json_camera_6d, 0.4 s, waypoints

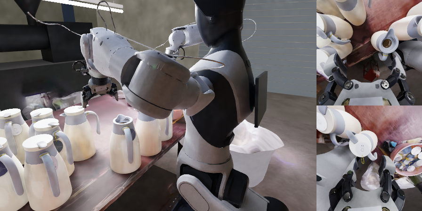R 29 -137 1119, -31 94 18, -16 -24 96, 59. L -226 -8 769, -19 71 67, 89 -16 42, 126. Camera 596, 0 -93 -36
{"right": {"position": [0.029, -0.137, 1.119], "rotation": [-0.938, -0.263, -0.226, -0.164, -0.237, 0.958], "gripper": 0.059}, "left": {"position": [-0.226, -0.008, 0.769], "rotation": [-0.412, -0.681, 0.606, 0.892, -0.165, 0.422], "gripper": 0.126}}

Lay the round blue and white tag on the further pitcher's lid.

{"right": {"position": [0.045, -0.170, 1.151], "rotation": [-0.614, -0.500, -0.610, -0.610, -0.190, 0.769], "gripper": 0.060}, "left": {"position": [-0.226, -0.008, 0.768], "rotation": [-0.412, -0.681, 0.606, 0.892, -0.165, 0.422], "gripper": 0.125}}
